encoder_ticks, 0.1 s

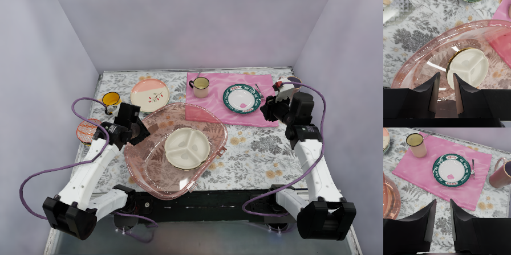R joints -3 59 51 -17 -21 -8, 334 -265 233, 87 31 -39, 34 -94 0, 24. L joints -19 60 60 -57 -11 -50, 240 229 180, 57 1 -82, 47 -82 32, 26. Camera -183 16 952, 51 2 -86, 0 -100 -3
2014,2718,2623,1857,1807,1954,24,1829,2736,2732,1403,1921,1478,26

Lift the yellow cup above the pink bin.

2014,2718,2623,1857,1807,1954,24,1933,2813,2824,1423,2016,1672,26
